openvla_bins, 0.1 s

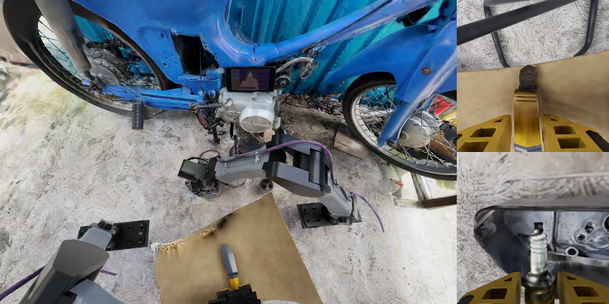R -113 138 738, -32 33 89, 95 9 30, 23. L 18 332 428, 3 24 97, -98 22 -2, 19. Camera 810, 5 -42 -91

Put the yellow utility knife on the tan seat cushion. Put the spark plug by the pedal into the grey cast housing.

128 130 133 128 128 128 0 128 128 128 128 128 128 0
